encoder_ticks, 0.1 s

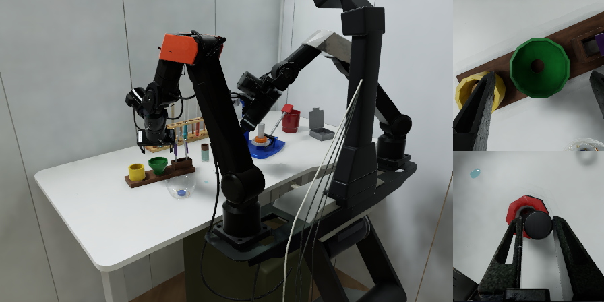R joints 62 130 -93 17 -16 15, 288 108 118, 43 36 -83, 65 -76 1, 23. L joints 9 112 -54 -3 -20 30, 399 330 95, 52 -25 -81, -46 -89 -2, 75. Camera -496 756 501, 73 -57 -39, -61 -79 0
2748,3530,992,2246,1869,2214,23,2148,3317,1438,2009,1817,2395,75

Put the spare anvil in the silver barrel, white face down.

2754,3539,979,2242,1872,2211,16,2148,3317,1438,2009,1817,2395,76
